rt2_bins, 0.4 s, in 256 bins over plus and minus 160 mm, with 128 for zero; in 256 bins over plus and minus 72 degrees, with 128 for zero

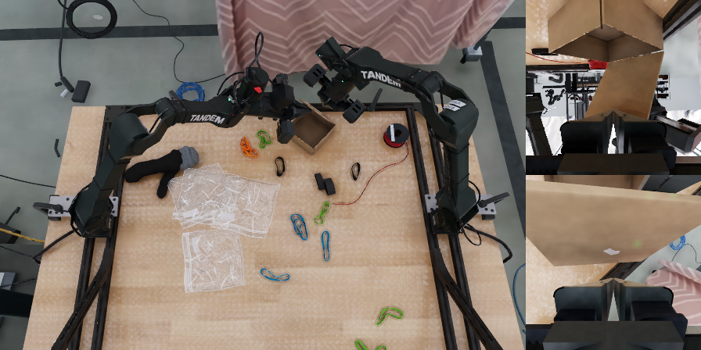R 350 -161 65, 16 20 -97, 63 73 26, 0. L 292 -100 123, 8 -94 -32, 100 7 3, 0. Camera -276 23 1043, 38 0 -92, -1 -100 0

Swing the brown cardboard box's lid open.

0 128 128 128 128 128 128 255 130 126 131 128 128 128 255
